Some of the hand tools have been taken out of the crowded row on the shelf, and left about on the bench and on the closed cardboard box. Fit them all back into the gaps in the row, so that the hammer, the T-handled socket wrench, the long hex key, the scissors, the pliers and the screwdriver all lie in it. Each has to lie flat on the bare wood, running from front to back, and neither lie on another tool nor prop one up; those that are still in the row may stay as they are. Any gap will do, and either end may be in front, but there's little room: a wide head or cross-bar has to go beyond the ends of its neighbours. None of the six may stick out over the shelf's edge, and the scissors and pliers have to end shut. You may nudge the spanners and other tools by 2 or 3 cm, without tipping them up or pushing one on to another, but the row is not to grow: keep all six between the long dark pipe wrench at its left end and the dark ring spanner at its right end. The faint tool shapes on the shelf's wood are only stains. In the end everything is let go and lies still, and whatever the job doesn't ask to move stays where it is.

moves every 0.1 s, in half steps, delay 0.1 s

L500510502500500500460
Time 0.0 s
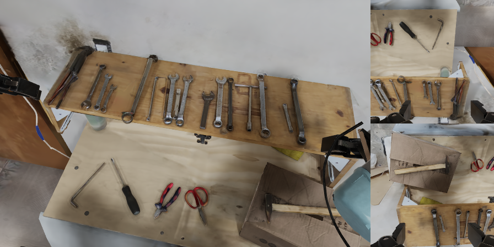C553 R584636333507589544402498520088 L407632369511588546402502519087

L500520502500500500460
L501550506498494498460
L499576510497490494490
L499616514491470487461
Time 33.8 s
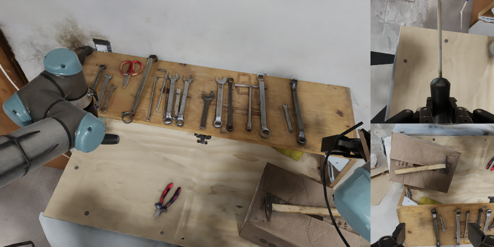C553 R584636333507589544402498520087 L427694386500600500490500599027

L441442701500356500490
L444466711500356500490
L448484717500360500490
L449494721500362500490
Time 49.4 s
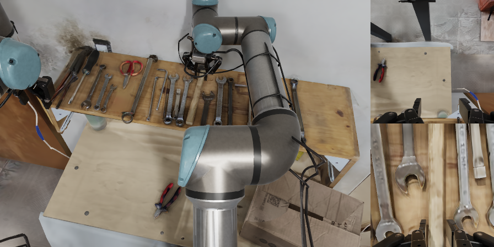C553 R513700451500600500402500521032 L403654380500600500402500519060

hold
hold
hold
hold
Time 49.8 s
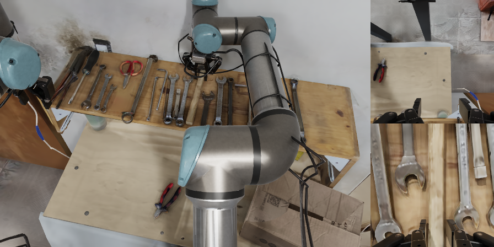C553 R513701451500600500402500521032 L403654380500600500402500519060

hold
R500490500
R500480500
R500454498
R500428496
R494410479500500500516
R488398461500500500516
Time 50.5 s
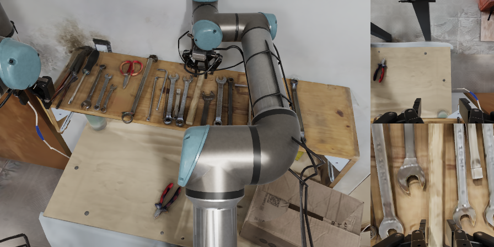C553 R513695451500600500402500521032 L403654380500600500402500519060

R476412424500502500516
R465430393502502500516
R455460356500506500507
R446480329502508500500
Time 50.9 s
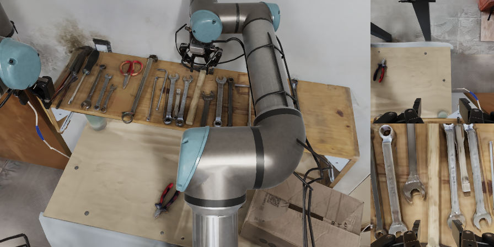C553 R511686443500600500402500522049 L403654380500600500402500519060

R440494309500510500500
R437502298500512500500
R434508294500514500500
R434512292500516500500
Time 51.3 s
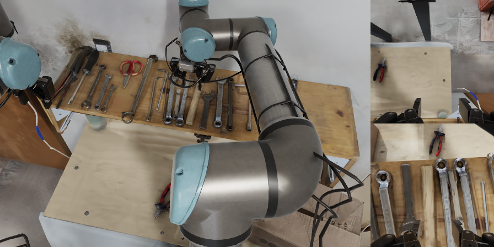C553 R503685419500600500403500526049 L403654380500600500402500519060

R434524292502518500500
R434534294502518500500
R433552300502518500500
R433568304500518500500
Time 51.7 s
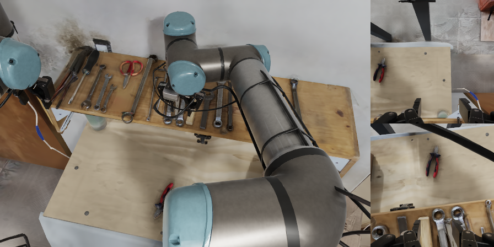C553 R495687397500600500405500532049 L403654380500600500402500519060

R436590316500518500500
R437610326500518500500
R441632343500518500500
R445648357500518500500
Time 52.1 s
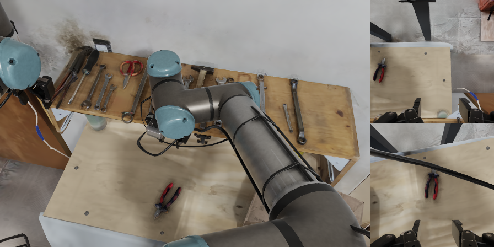C553 R487700373501600500408501540049 L403654380500600500402500519060

R449666377500516500500
R454678392500516500500
R458688410500514500500
R462696426500512500500
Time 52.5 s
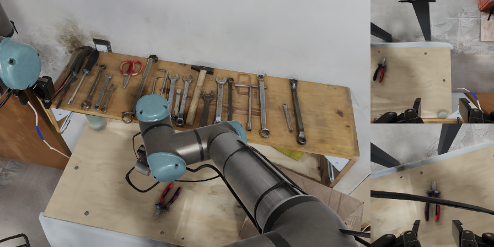C553 R481717360501600500411501546049 L403654380500600500402500519060

R467688439500510500500
R473678451500508502500
R478654460
R481632468
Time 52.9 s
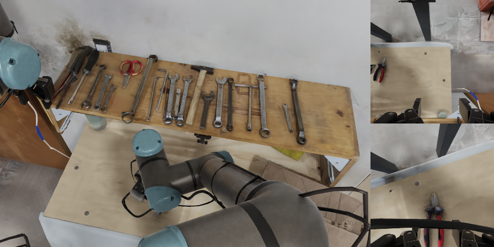C553 R477740352501600500413501550049 L403654380500600500402500519060

R485600475
R488574481
R493548489
R495528492
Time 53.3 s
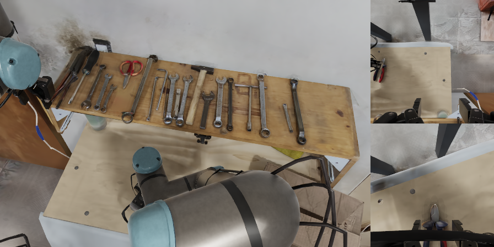C553 R475753349500600500414500551049 L403654380500600500402500519060

R498514496
R498506496
R500504498
hold
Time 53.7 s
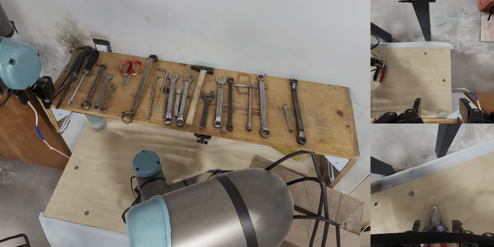C553 R475756349500600500414500551049 L403654380500600500402500519060

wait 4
R500502500
R500506500
R500516502
R498528502500498498500
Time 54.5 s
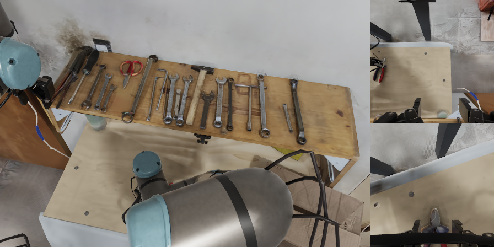C553 R475756348500600500414500551049 L403654380500600500402500519060

R498542502
R498554502
R498558504
R498562504
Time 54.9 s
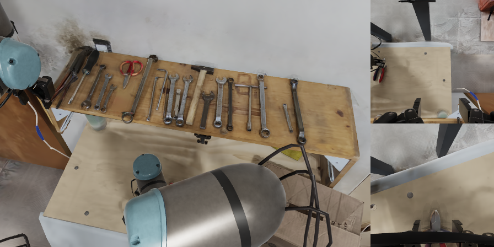C553 R475762348500600499413501550049 L403654380500600500402500519060

R500556504
R500550502
R500538502
R500528502
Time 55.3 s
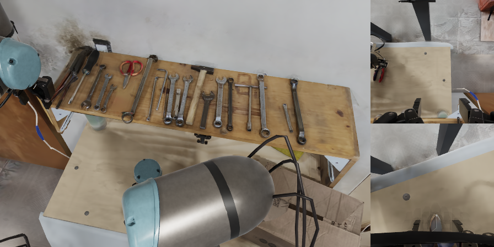C553 R475768348500600499413501550049 L403654380500600500402500519060

R500518502
R500510502
R500506502502498500460
R500502502502498500460
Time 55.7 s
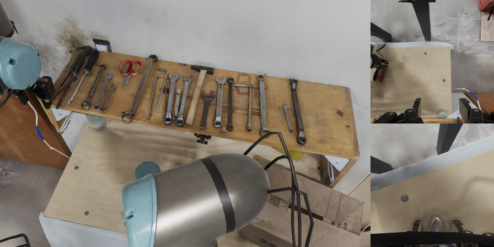C553 R475770348500600499413501550049 L403654380500600500402500519060

R500502502502498500460
R500500500
R500500500500500500461
R500500500500500500477
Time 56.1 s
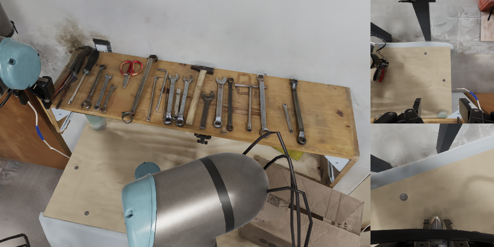C553 R475771349500600500413500549022 L403654380500600500402500519060

R500500500500500500480
R500500500500500500480
R500490500500500500480
R500480500
R502450500
R504424500
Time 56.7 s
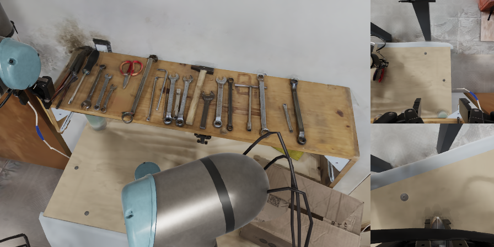C553 R475770349501600500413500549020 L403654380500600500402500519060

R520386496
R536356494
R553330490
R567312487
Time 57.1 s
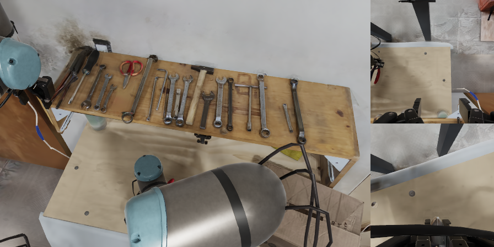C553 R477755348501600500413500549020 L403654380500600500402500519060

R577300484500496500490
R583296483
R584292481500494500490
R584292481500492500490
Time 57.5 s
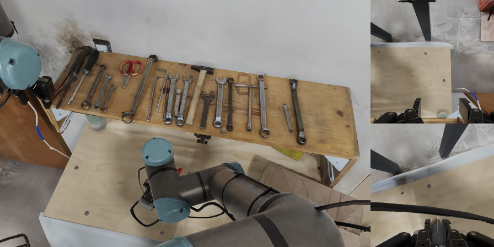C553 R485735347501600500412500548020 L403654380500600500402500519060

R587290483500492500490
R589290487500490500490
R599296502500490500490
R610304517500490500490
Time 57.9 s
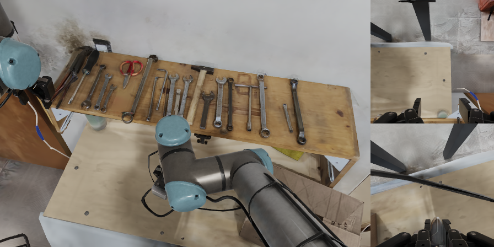C553 R497707345501600500410501545020 L403654380500600500402500519060

R626326547500490500490
R638348572500490500490
R648386603500490502490
R654416627500490502490
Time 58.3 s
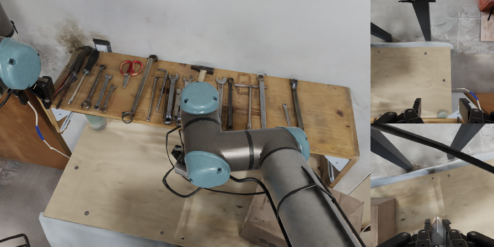C553 R510689350501600500409501541020 L403654380500600500402500519060

R654450645500490502490
R653474657500490500490
R652488663500490500490
R652498667500490500490
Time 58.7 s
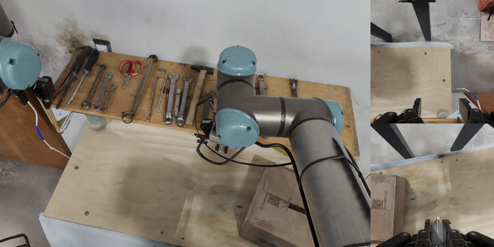C553 R528681366500600500407500537020 L403654380500600500402500519060

R652502669500490500490
R653504671502492500490
R653506671502492500490
R652506669502494500490
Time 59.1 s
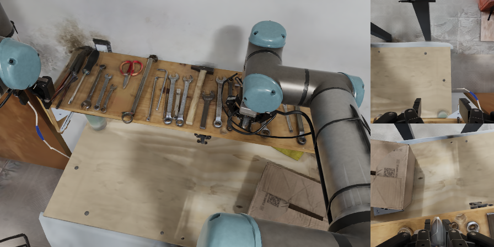C553 R546681387500600500406500533020 L403654380500600500402500519060

R643506660
R634506651
R616504629
R600504610
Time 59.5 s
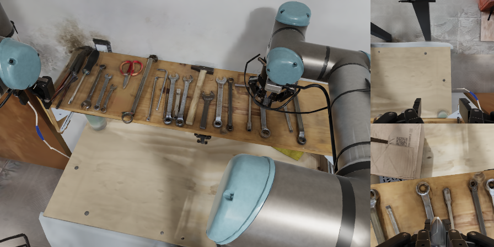C553 R563682406500600500405500531020 L403654380500600500402500519060

R575502583
R557502562
R536500538
R521500524
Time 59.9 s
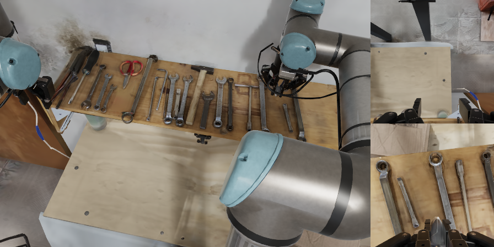C553 R573683417500600500405500531020 L403654380500600500402500519060

R511498513
R507498507
R504498504
hold
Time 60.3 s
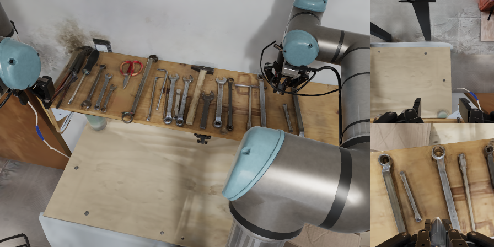C553 R574683419500600500405500531020 L403654380500600500402500519060

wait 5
R498504500
R498510500
R498526500
R498540502498498500490
R498554502
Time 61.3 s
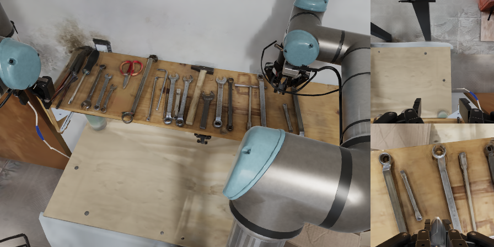C553 R575684420500600500405500531020 L403654380500600500402500519060

R498564502
R500570502
R500574500
R500570500
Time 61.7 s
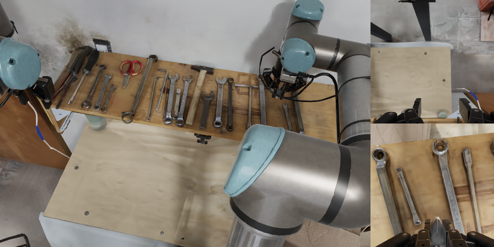C553 R575691420500600500405500531020 L403654380500600500402500519060

R500566500
R500552500
R500540500
R500528498
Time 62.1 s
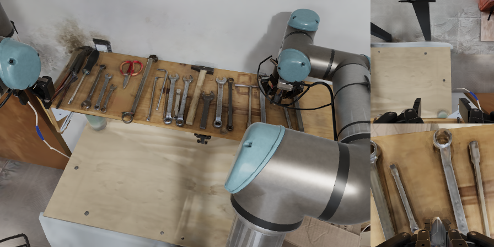C553 R575698420500600500405500530020 L403654380500600500402500519060

R500518498
R500510498500500500514
R498508498500500500510
R500504500500500500510
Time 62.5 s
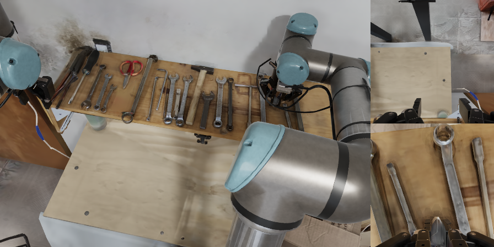C553 R575700420500600500405500530020 L403654380500600500402500519060

R500504500500500500510
R500502500500500500509
hold
hold
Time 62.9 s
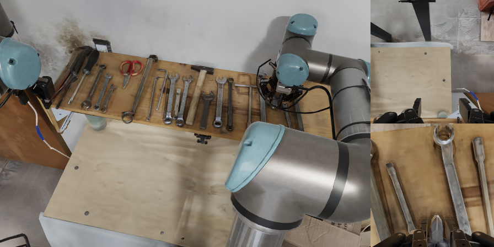C553 R575701420500600500405500530029 L403654380500600500402500519060

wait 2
R500490500
R500478500
R499450494
R501424490
R508402457502500500530
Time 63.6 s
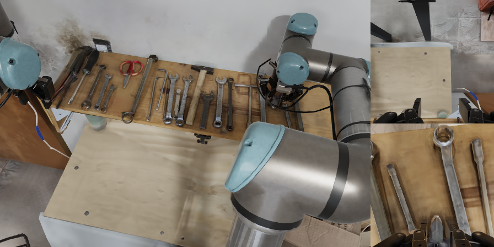C553 R575698420500600499405500530029 L403654380500600500402500519060

R514390426502498500530
R520382385502496500530
R525382353500492500530
R526380330500490500520
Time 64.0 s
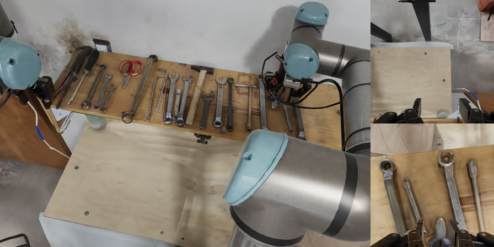C553 R576687412500600500404500530047 L403654380500600500402500519060

R527380318500488500505
R527382312500486500500
R526384308500486500500
R521392317500488500500
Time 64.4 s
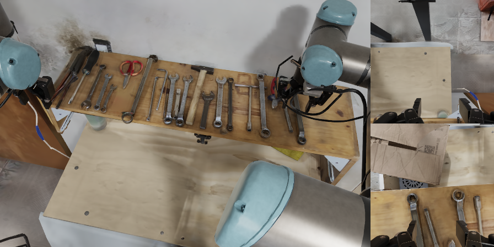C553 R580672391500600500403500525060 L403654380500600500402500519060

R518400325500490500500
R512416350500492500500
R508428368
R506446401
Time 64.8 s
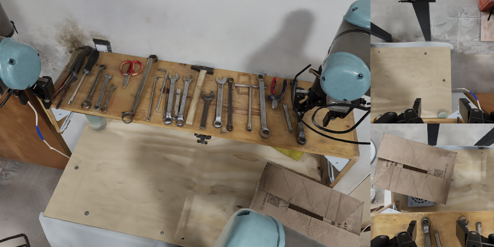C553 R582660370500600500402500521060 L403654380500600500402500519060

R502460425
R501474452
R501484472
R500492484
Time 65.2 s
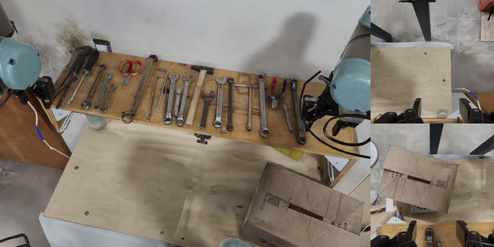C553 R583655360500600500402500519060 L403654380500600500402500519060

R501496492
R500498496
hold
hold
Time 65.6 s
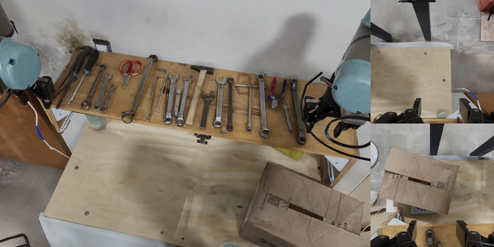C553 R583655359500600500402500519060 L403654380500600500402500519060

hold
hold
hold
hold
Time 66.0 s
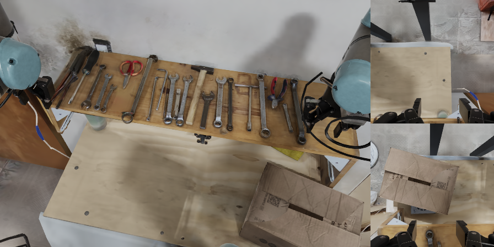C553 R583654359500600500402500519060 L403654380500600500402500519060

hold
hold
hold
hold
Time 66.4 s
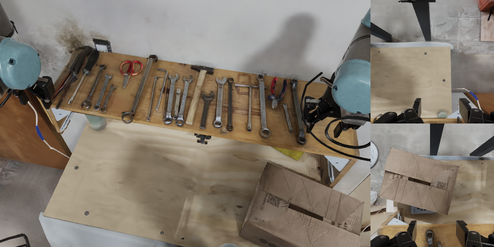C553 R583654359500600500402500519060 L403654380500600500402500519060

hold
hold
hold
hold
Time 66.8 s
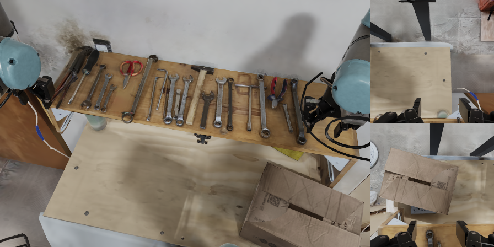C553 R583654359500600500402500519060 L403654380500600500402500519060

done
